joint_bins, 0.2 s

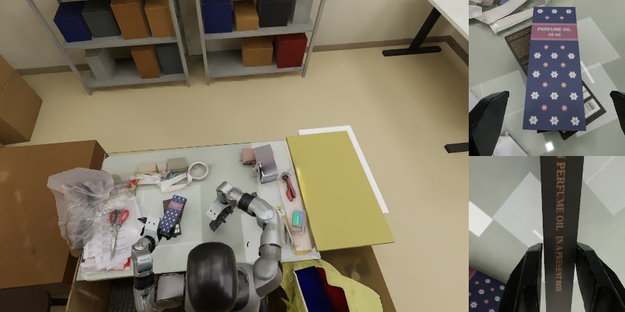R joints -84 -25 77 31 -2 5 76, 308 -26 78, -6 4 -100, 70 71 -2, 23. L joints 0 34 25 -37 -10 67 -45, 259 222 108, 71 -31 -63, -39 -92 1, 81. Camera -89 -46 1124, 54 -4 -84, -9 -100 -2

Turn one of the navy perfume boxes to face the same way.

127 137 125 134 131 159 127 35 128 128 128 128 128 128 128 255
